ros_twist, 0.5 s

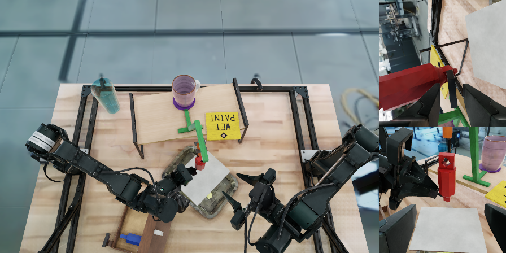R -124 -109 278, 60 74 -30, 77 -64 -2, 64. L -64 15 207, 59 -71 -37, -12 37 -92, 21. Camera -312 4 1072, 43 1 -91, 1 -100 -1

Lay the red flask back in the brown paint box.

right_twist: {linear: {x: 0.000, y: 0.000, z: 0.000}, angular: {x: 0.00, y: 0.00, z: 0.00}}
right_gripper: {position: 0.066}
left_twist: {linear: {x: 0.028, y: 0.041, z: 0.019}, angular: {x: -0.11, y: 0.14, z: 0.07}}
left_gripper: {position: 0.022}
